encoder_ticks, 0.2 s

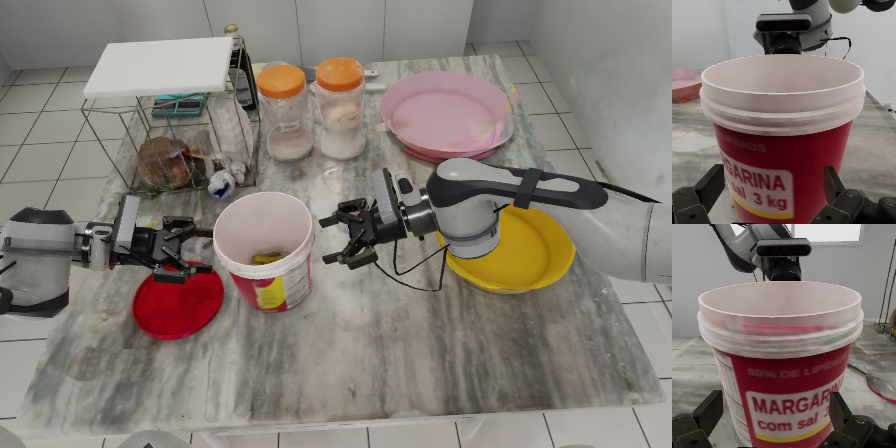R joints 128 -78 -111 -116 6 146 -107, 540 80 131, -12 95 -29, 99 12 0, 88. L joints 61 40 -31 -115 -46 105 144, 517 297 131, 12 -95 -29, -99 -13 0, 83. Camera -7 7 861, 63 5 -78, 3 -100 -4
3499,1157,779,723,2112,3707,826,88,2739,2502,1697,743,1527,3240,3686,83

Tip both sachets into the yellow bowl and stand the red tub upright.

3538,1151,781,729,2118,3740,834,88,2725,2488,1683,710,1503,3273,3690,83
